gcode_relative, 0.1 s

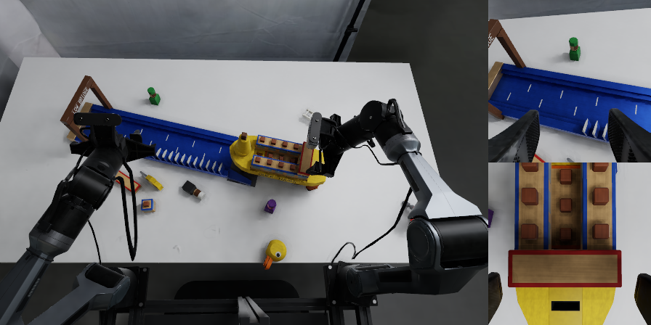R 310 -201 149, 8 36 -93, 97 -24 -1, 99. L 308 256 255, 76 7 -64, 1 -100 -10, 51. Camera -6 2 851, 38 -2 -92, -1 -100 2

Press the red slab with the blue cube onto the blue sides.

T1 G91 G1 X-0.3 Y-0.6 Z0.8 A0.0 B0.0 C0.0 S99.8
T2 G91 G1 X1.2 Y5.4 Z-12.1 A-1.2 B2.7 C2.7 S51.8
